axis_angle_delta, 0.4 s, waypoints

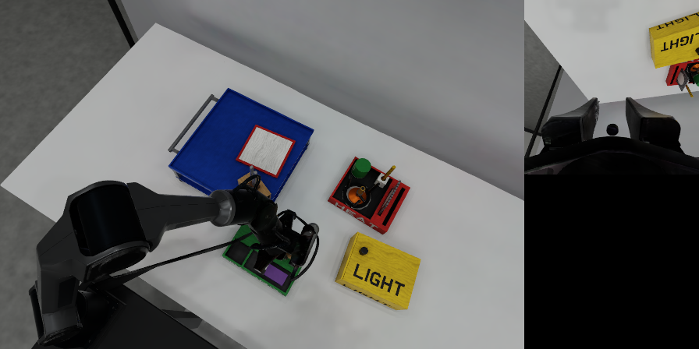R 262 -361 305, 54 -11 -84, 22 97 1, 33. L 312 27 64, 0 -35 -94, 100 1 0, 8. Camera 167 1 835, 34 20 -92, 52 -86 0

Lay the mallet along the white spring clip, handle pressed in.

right position: 0.0 0.0 0.0; gripper: 3.4
left position: 0.0 0.1 -1.5; rotation: 0.60 -0.59 -0.53 0.8; gripper: 0.0
